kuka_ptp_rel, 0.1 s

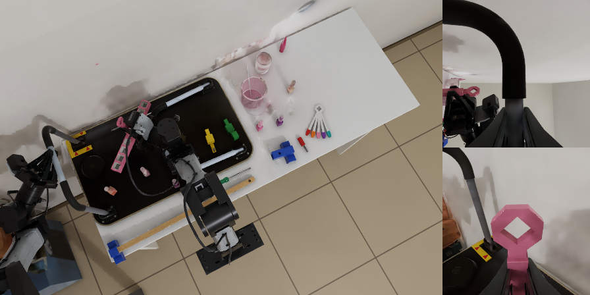R joints 2 104 49 44 -41 -7, 467 -124 167, 72 68 -15, 68 -73 -1, 14. L joints -5 109 52 77 49 -114, 448 81 256, 55 -81 22, 0 26 96, 15. Camera 15 -224 1249, 23 -12 -97, -45 -89 0

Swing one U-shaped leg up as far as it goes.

R: PTP_REL {A1 0.40, A2 1.68, A3 -0.33, A4 2.11, A5 0.09, A6 0.01}
R: GRIP(0.0)
L: GRIP(0.0)
